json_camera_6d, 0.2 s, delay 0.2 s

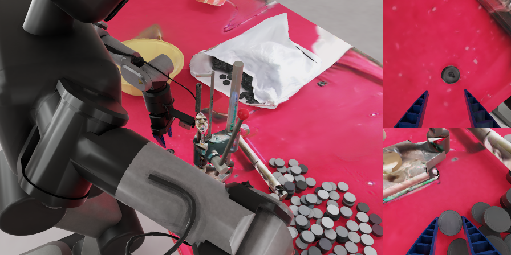R 141 257 936, -3 -4 100, 100 -3 3, 34. L -89 44 1098, 13 74 66, -31 67 -68, 49. Camera 863, 0 -71 -70
{"right": {"position": [0.141, 0.257, 0.936], "rotation": [-0.024, -0.999, -0.043, 0.999, -0.026, 0.030], "gripper": 0.034}, "left": {"position": [-0.089, 0.044, 1.098], "rotation": [0.941, 0.116, -0.319, -0.312, 0.665, -0.678], "gripper": 0.049}}

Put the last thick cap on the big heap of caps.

{"right": {"position": [0.141, 0.258, 0.941], "rotation": [-0.026, -0.999, -0.042, 0.999, -0.027, 0.031], "gripper": 0.044}, "left": {"position": [-0.086, 0.053, 1.094], "rotation": [0.940, 0.118, -0.321, -0.315, 0.665, -0.677], "gripper": 0.050}}
